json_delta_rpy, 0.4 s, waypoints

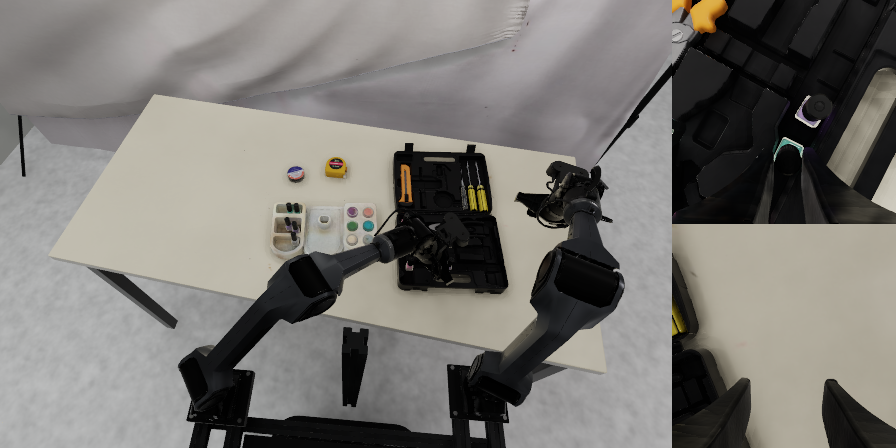R 379 -477 136, 33 -18 -93, -46 -89 1, 40. L 299 -222 61, 18 -38 -91, -91 -42 0, 14. Camera -132 15 962, 51 1 -86, 0 -100 -2

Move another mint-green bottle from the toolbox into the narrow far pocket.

{"right": {"position": {"x": 0.1, "y": 0.3, "z": 0.2}, "rotation": {"roll": -0.1, "pitch": 0.0, "yaw": 0.0}}, "left": {"position": {"x": -0.7, "y": 1.9, "z": 32.0}, "rotation": {"roll": -1.6, "pitch": -1.1, "yaw": 0.0}, "grip": 0.00}}
